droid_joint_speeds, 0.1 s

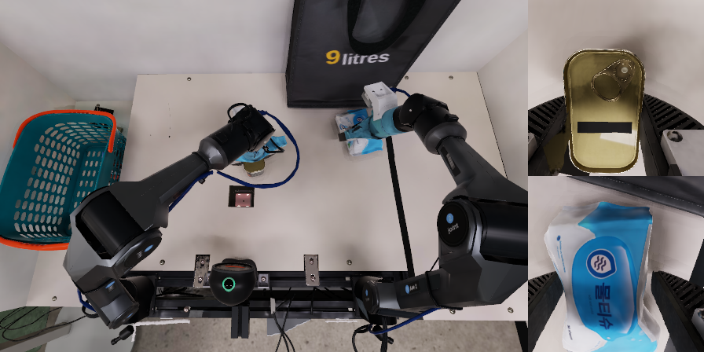R joints -9 106 -70 14 41 -33, 417 -297 180, 33 13 -94, 29 -96 -3, 85. L joints -45 121 -97 9 67 -62, 338 6 188, 16 6 -99, 25 -97 -1, 53. Camera 92 -33 827, 29 1 -96, 0 -100 -1

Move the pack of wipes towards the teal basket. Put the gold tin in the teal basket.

[-0.01, 0.01, 0.00, 0.04, -0.02, -0.06, 0.19, 0.02, 0.01, -0.04, -0.02, 0.03, 0.03, 0.53]
